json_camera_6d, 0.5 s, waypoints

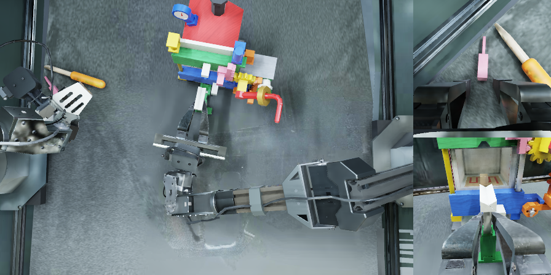R -15 -70 643, 20 -98 8, 98 20 -3, 9. L -348 -90 718, -39 -43 82, 77 -64 3, 26. Camera 719, -1 -8 -100
{"right": {"position": [-0.015, -0.070, 0.643], "rotation": [-0.013, -0.081, -0.997, 0.980, 0.199, -0.029], "gripper": 0.009}, "left": {"position": [-0.348, -0.090, 0.718], "rotation": [-0.507, -0.640, -0.577, 0.770, -0.638, 0.031], "gripper": 0.026}}

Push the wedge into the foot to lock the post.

{"right": {"position": [-0.015, -0.070, 0.643], "rotation": [-0.013, -0.087, -0.996, 0.980, 0.194, -0.030], "gripper": 0.000}, "left": {"position": [-0.353, -0.087, 0.719], "rotation": [-0.496, -0.643, -0.583, 0.769, -0.637, 0.048], "gripper": 0.000}}
